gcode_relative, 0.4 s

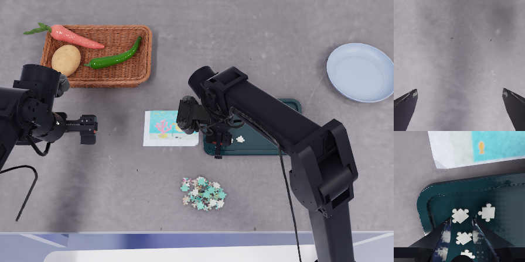R 354 -82 27, 1 -2 -100, 99 -15 2, 22. L 312 264 139, 24 0 -97, -1 -100 0, 87. Camera -4 -3 848, 41 -2 -91, -3 -100 1

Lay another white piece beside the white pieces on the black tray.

T1 G91 G1 X-53.0 Y4.7 Z3.7 A1.4 B2.6 C-3.7 S21.5
T2 G91 G1 X0.0 Y0.0 Z0.0 A0.0 B0.0 C0.0 S87.8
